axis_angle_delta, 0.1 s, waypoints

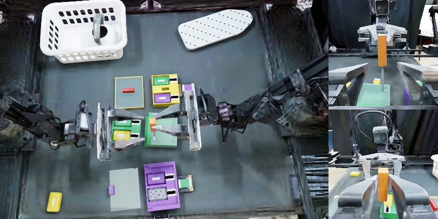R -79 2 195, 0 100 -1, 100 0 0, 16. L -82 46 156, 1 -100 4, -100 -1 0, 49. Camera -279 -7 831, 34 -2 -94, -6 -100 0

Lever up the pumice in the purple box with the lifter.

right position: 0.0 0.0 0.0; rotation: 0.99 -0.14 0.05 0.1; gripper: 0.0
left position: 0.0 0.0 0.1; rotation: -0.56 0.44 0.70 0.5; gripper: 5.1
